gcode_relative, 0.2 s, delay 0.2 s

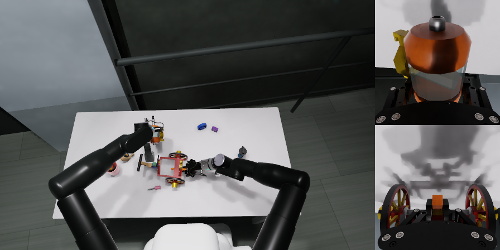R 423 -7 51, 11 70 -70, -99 16 0, 14. L 601 141 183, 48 -5 -88, 0 100 -6, 61. Camera 50 -2 1277, 46 -3 -89, -6 -100 0

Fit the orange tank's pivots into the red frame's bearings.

T1 G91 G1 X0.0 Y0.0 Z0.0 A0.0 B0.0 C0.0 S0.0
T2 G91 G1 X-7.1 Y-7.8 Z5.9 A2.3 B-0.6 C-7.7 S44.4
